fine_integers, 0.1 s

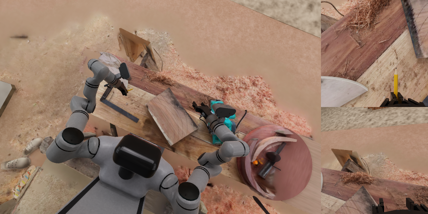R 377 -192 228, 45 44 -77, 33 -89 -31, 50. L 287 253 90, -6 -20 -98, -69 -70 18, 6. Camera 213 -33 1004, 8 4 -100, 42 -91 0
37749,-19191,22814,-26086,-3350,-7502,4989,28660,25278,9012,27143,-11077,348,626

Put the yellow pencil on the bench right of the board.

35187,-12906,22739,-25536,-3458,-4444,4241,27972,19272,11691,26728,-7322,690,0
